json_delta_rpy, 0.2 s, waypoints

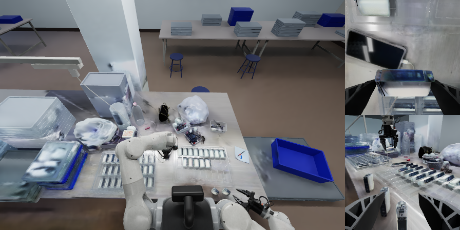R 147 -388 124, 60 78 -16, 79 -61 -3, 50. L 431 118 147, 5 10 -99, -100 0 -5, 73. Camera -46 59 1202, 64 0 -76, 1 -100 0

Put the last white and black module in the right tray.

{"right": {"position": {"x": -0.1, "y": -0.1, "z": -0.1}, "rotation": {"roll": -0.1, "pitch": -0.1, "yaw": 0.0}}, "left": {"position": {"x": -9.8, "y": -94.1, "z": -45.5}, "rotation": {"roll": -3.7, "pitch": 1.6, "yaw": -1.6}, "grip": 0.75}}
